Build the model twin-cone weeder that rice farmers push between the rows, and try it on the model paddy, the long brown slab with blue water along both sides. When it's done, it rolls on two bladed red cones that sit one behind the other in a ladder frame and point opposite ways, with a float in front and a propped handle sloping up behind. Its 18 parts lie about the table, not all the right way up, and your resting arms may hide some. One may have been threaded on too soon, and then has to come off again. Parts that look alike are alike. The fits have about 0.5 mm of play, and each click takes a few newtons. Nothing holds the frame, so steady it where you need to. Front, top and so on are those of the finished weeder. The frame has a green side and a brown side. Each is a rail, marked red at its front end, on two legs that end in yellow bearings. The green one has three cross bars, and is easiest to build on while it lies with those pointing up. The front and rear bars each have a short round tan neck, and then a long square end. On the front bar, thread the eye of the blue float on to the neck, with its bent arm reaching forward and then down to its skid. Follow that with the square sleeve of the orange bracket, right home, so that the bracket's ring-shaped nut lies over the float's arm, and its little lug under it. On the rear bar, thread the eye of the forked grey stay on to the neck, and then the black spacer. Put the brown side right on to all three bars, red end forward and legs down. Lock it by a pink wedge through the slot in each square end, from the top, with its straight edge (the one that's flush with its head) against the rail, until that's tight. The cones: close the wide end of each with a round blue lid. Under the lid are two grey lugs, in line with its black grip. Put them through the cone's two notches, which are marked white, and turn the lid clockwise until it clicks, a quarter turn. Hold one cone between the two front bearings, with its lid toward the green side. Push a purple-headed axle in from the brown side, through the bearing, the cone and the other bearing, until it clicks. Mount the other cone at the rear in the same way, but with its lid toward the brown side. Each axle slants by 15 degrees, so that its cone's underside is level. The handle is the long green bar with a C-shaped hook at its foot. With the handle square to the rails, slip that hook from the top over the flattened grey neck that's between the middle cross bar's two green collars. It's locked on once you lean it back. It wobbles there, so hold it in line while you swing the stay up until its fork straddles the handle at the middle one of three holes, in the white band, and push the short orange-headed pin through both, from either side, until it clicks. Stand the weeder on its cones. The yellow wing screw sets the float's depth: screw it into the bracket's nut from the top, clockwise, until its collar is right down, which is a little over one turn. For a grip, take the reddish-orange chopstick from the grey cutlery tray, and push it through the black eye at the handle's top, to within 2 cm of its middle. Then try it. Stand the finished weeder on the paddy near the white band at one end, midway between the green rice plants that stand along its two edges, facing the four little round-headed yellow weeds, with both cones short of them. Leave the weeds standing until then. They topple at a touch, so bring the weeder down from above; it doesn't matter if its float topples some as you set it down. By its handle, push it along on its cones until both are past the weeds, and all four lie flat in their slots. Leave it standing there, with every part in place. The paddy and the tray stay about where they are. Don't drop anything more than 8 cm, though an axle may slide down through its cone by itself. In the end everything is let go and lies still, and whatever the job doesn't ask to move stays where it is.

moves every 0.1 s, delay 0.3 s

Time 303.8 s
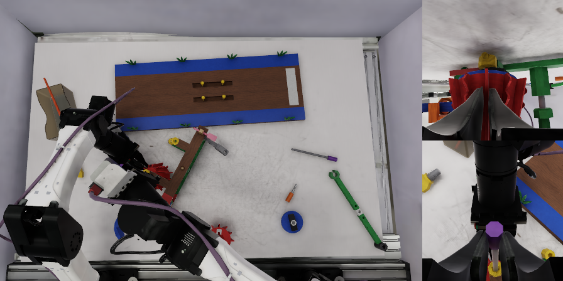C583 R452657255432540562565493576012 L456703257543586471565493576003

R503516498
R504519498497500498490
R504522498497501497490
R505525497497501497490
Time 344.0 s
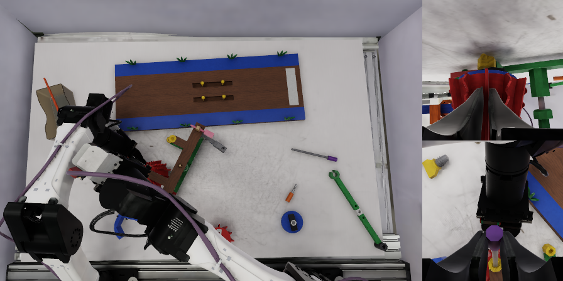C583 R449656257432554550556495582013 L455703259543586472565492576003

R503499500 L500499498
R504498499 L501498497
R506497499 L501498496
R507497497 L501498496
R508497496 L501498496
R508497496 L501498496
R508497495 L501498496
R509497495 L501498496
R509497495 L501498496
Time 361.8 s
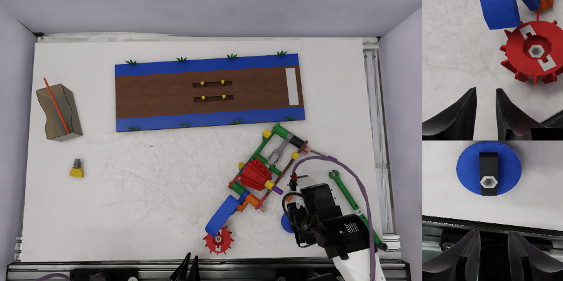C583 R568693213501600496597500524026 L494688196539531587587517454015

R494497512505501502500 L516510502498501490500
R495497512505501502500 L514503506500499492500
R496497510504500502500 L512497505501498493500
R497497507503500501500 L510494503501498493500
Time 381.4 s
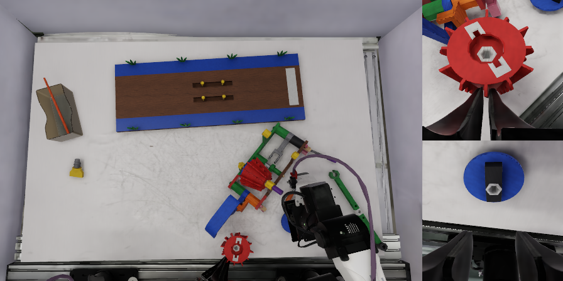C583 R566693215500600500597500522039 L517686195563528573575505434003

L509484496498500495498
L508485496498500494498
L508486496498500494498
L509485496498500494498
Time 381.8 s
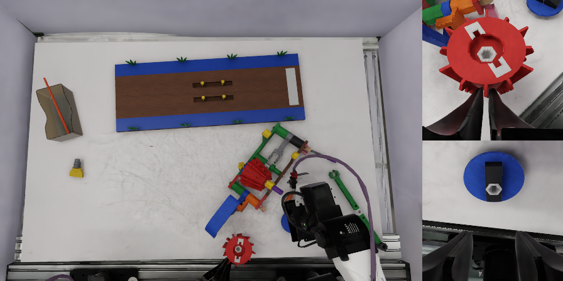C583 R566693215500600500597500522039 L517684195563527573575504434003

L508486496498500495498
L506490497499500496498
L502497499
L499502500
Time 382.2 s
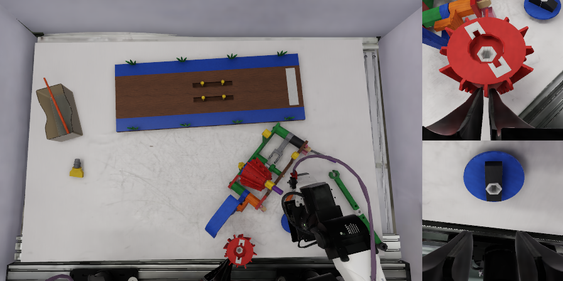C583 R566693215500600500597500522039 L519681194564526572575501434003

L499503500
L499503500
L499503500
L499503500
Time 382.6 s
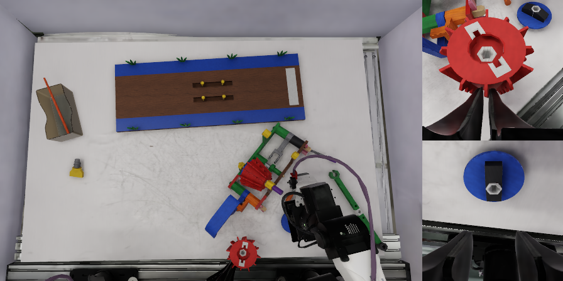C583 R566693215500600500597500522039 L519680194564525572575499434003

L499503500
L499503500
L499503500
L499503500
L499503500
L499503500
L499503500
L499503500
L499502500
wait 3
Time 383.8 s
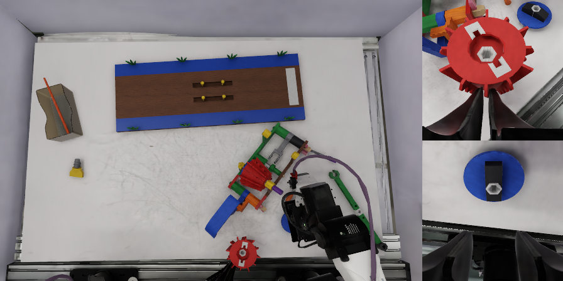C583 R566693215500600500597500522039 L519680194564525572575499434003

R499512504502501500500
R498522507503501501500
R498528510505501501500
R497526512505500501500
R497522512504500501500
R497519511
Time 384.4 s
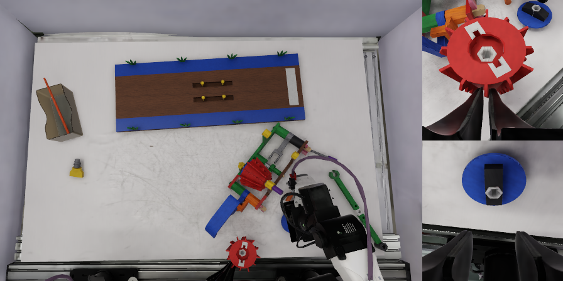C583 R567697213500600499598500522039 L519680194564525572575499434003

R498518508
R499514506
R499512504500500500500
R499511503499500500500
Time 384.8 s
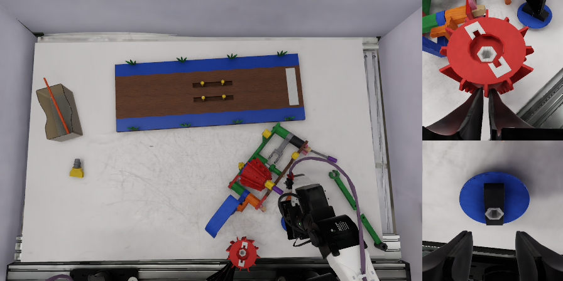C583 R566702214499600502598501522039 L519680194564525572575499434003

R500512501
R500513499497500499500
R500510499
R500508501
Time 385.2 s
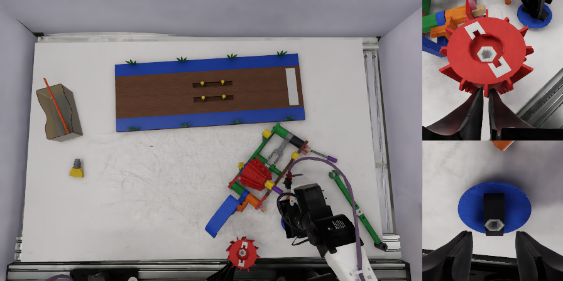C583 R566705214499600502598501522039 L519680194564525572575499434003

R500505502
R500504503
R500504502
R500504502
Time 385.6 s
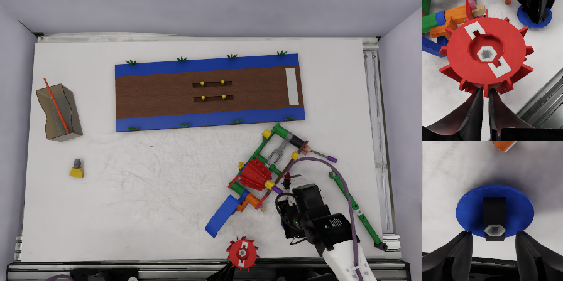C583 R566706214499600500597501522039 L519680194564525572575499434003

R500504502
R500502502
hold
hold
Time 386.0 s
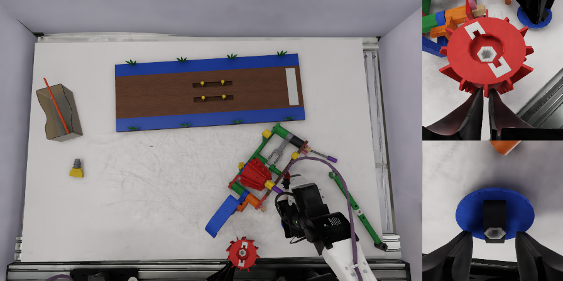C583 R566707214499600500597501522039 L519680194564525572575499434003

R500500500500501500460
R500500500500501500460
R500500500500501500472
R500500500500500500484
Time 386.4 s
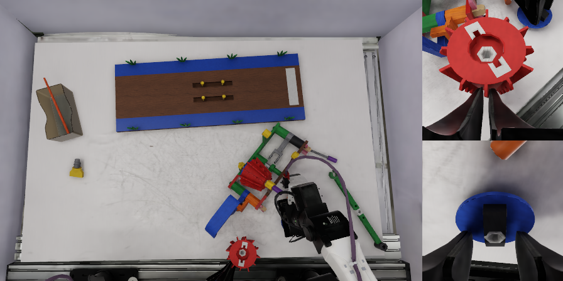C583 R566708214499600500597501522028 L519680194564525572575499434003

R500499500500500500484
R500500500500500500484
R501487496498500500490
R502474493497500499490
R501467498499500500490
R499464504503500501490
R499472504503500501490
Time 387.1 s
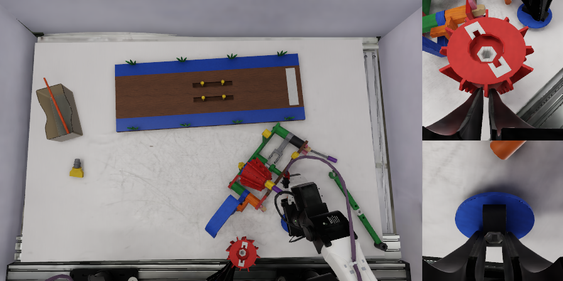C583 R566707214500600499598501522016 L519680194564525572575499434003

R500482500
R500489498
R500491499
R500491500
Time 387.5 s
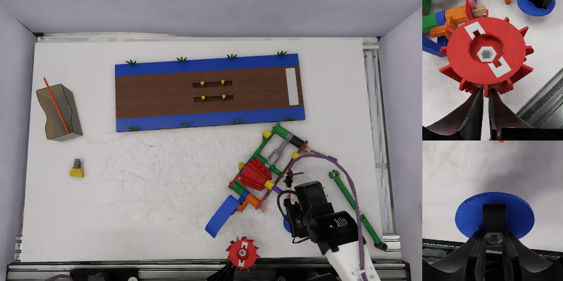C583 R566700215500600500598501522016 L519680194564525572575499434003

R500492501
R500492502
R499494502
R499496501
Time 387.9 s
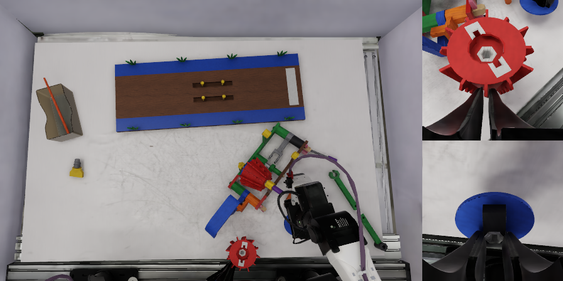C583 R566699214500600498598500522016 L519680194564525572575499434003

hold
hold
hold
hold
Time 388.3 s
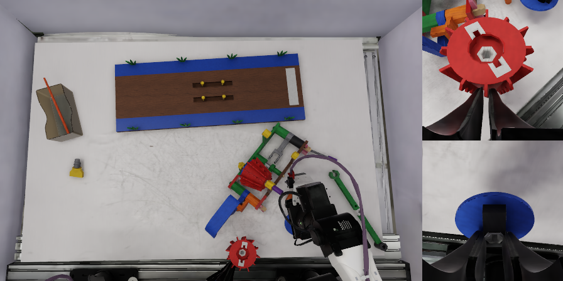C583 R566697215500600500598500522016 L519680194564525572575499434003

R510487518501510500490 L501479517497492491498
R520473536501520500490 L502458534494484482498
R533462553503528500490 L500437549493478474498
R542463557502532500490 L500417557493475467498
R540469550502527502490 L495409556496477466498
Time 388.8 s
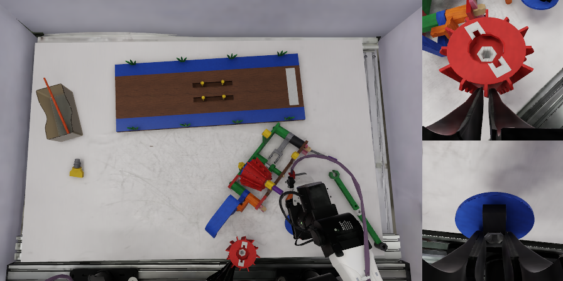C583 R567694218498600502599501516016 L519680195563525574577498436003

R536471547503523504490 L491412554498479468498
R511471548508512510490 L494424559507481482498
R489470551513503514490 L500431564514482494498
R463468550518492517490 L509447571521482510498
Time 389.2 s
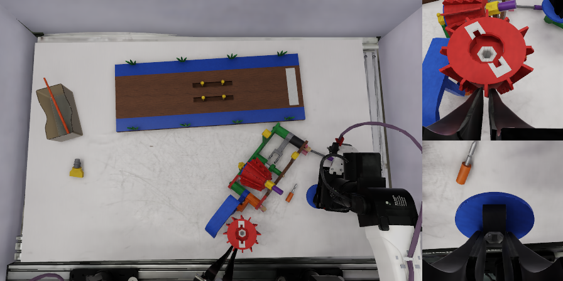C583 R580680239499599512599503486016 L517660212548513587586475456003

R448465550521485519490 L515463576525482522498
R436460547522479519490 L513479575525484531498
R432456547524477520490 L508484572524485535498
R432453542524476519490 L505481565523489538498
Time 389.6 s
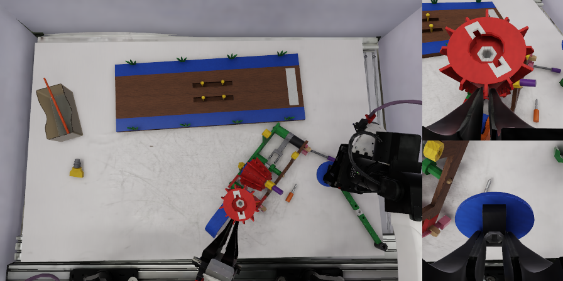C583 R576668252487595527598517487016 L518648232530502595594484471003

R432451537524475519490 L508475560524492540498
R435451530523475517490 L510476552522495541498
R439452525522476516490 L512479547521497542498
R450463521519480513490 L509482538517499533498
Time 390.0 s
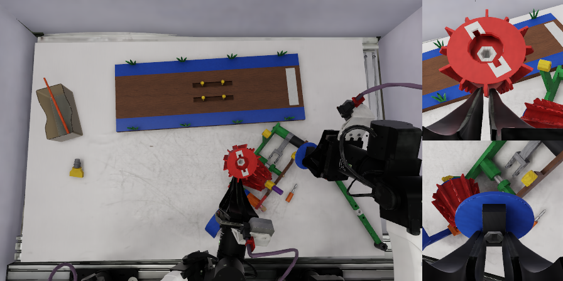C583 R557653261463583542593534513016 L519654253515496599595530487003

R459471520517484510490 L507482533514500524498
R466490523512489507490 L505479522511501512498
R469502527509493505490 L505474514509503503498
R472512527506494503490 L506473508508504498498
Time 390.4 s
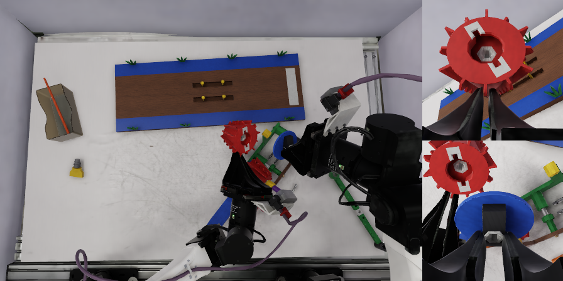C583 R542640264445569546583542536016 L521657265513491599575566496003

R474518524503496503490 L506473506507504495498
R482517520501497502490 L506475506506504494498
R487515516 L506476506505504494498
R492511514 L505479506505503494498
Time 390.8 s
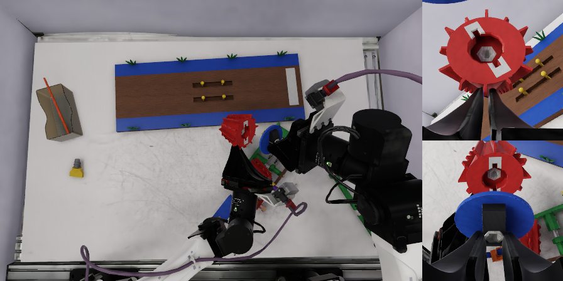C583 R535639268440565547580542544016 L521657267513490599569572498003

R493509513 L502486504503502496498
R493508512 L500493502
R493508512
R494508511
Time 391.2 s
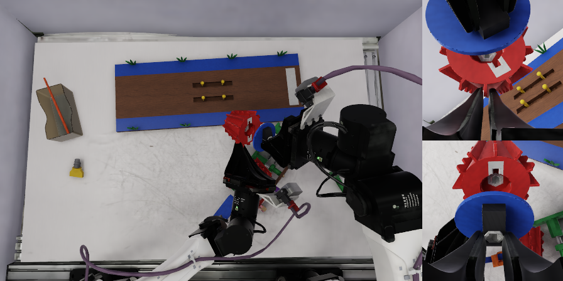C583 R533641269440566545579542544016 L522651269515484598573568500003

R495507508
R497504504
hold
R499497499
